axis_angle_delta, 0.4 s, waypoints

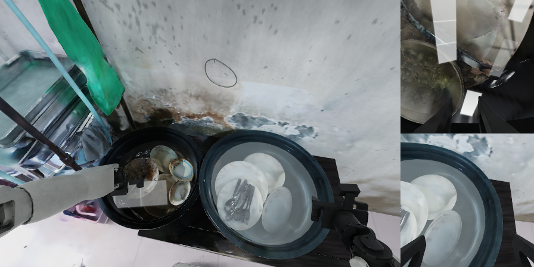R 391 -305 1099, 78 -10 -62, 1 -99 17, 89. L 429 491 784, 7 21 -98, -96 -26 -12, 27. Base. Head 8 55. Camera 151 67 1723, 57 8 -82, 14 -99 0

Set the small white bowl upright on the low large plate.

right position: 0.0 0.0 0.0; rotation: 0.33 0.70 -0.63 0.5
left position: 0.9 0.2 -1.9; gripper: 2.8
base: 0.0 0.0 0.0
